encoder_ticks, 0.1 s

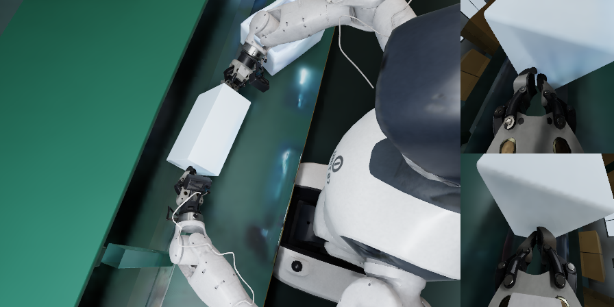R joints -32 -25 10 -74 -99 -17 -50, 447 -249 131, 29 86 -42, 71 10 70, 0. L joints 56 -58 -41 -76 92 -29 23, 472 36 134, 36 -90 -25, -87 -23 -44, 0. Camera 285 204 1091, 8 -26 -96, -95 -30 0
1688,1768,2163,1201,923,1860,1483,0,2682,1389,1578,1180,3090,1715,2307,0

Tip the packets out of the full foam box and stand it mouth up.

1686,1765,2160,1195,857,1959,1454,0,2674,1397,1607,1171,3178,1783,2370,1
